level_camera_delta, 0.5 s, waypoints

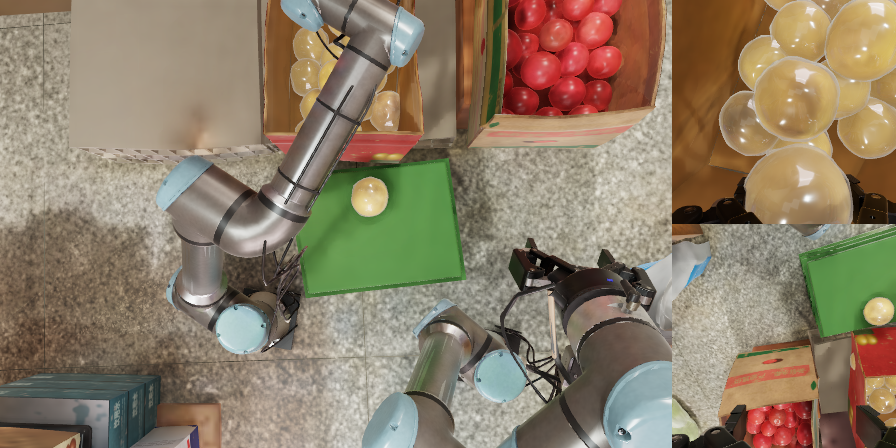R 235 691 12, 8 89 45, -99 1 16, 88. L -57 1028 543, -5 99 15, -94 1 -34, 73. Camera 1205, -9 99 7, 100 9 0

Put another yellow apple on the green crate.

L551381312508479474460
